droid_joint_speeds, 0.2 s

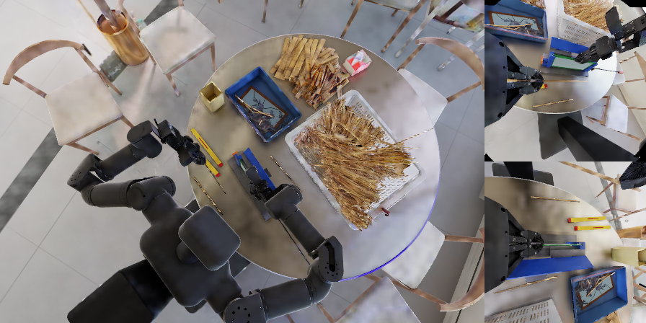R joints -82 -27 98 -113 -82 56 -9, 331 75 151, 5 41 -91, 100 -10 1, 3. L joints 55 35 46 -146 -6 1 -83, 198 285 242, 16 -50 -85, -97 5 -22, 5. Camera 182 -24 1450, 13 16 -98, 78 -62 0

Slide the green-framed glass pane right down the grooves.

[0.00, 0.00, 0.01, 0.00, 0.01, -0.01, 0.00, 1.00, 0.00, 0.00, 0.00, 0.00, 0.00, 0.00, 0.00, 1.00]
